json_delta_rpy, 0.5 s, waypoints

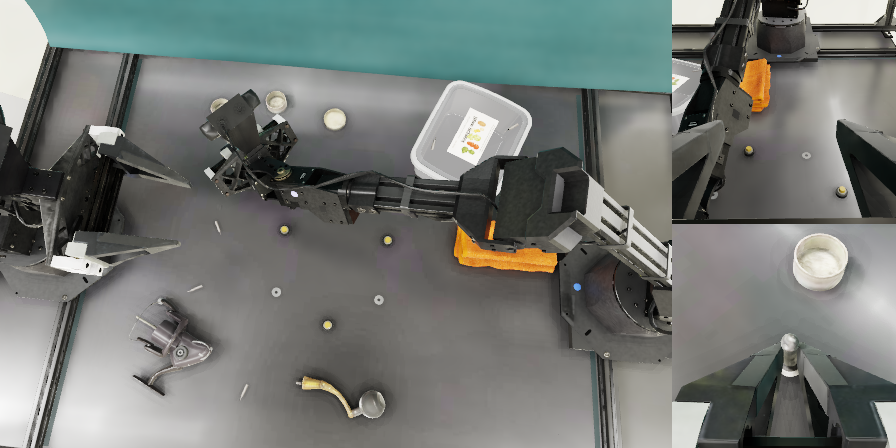R 200 195 37, 57 60 -57, 73 -68 1, 6. L -3 174 286, 0 -99 -11, -100 0 1, 61. Camera -118 -21 722, 26 4 -96, 10 -99 -1

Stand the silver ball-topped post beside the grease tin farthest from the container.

{"right": {"position": {"x": 12.2, "y": 25.8, "z": 10.6}, "rotation": {"roll": 3.3, "pitch": -2.0, "yaw": 2.5}, "grip": 0.00}, "left": {"position": {"x": 0.0, "y": 0.0, "z": 0.1}, "rotation": {"roll": -0.1, "pitch": 0.0, "yaw": 0.0}}}
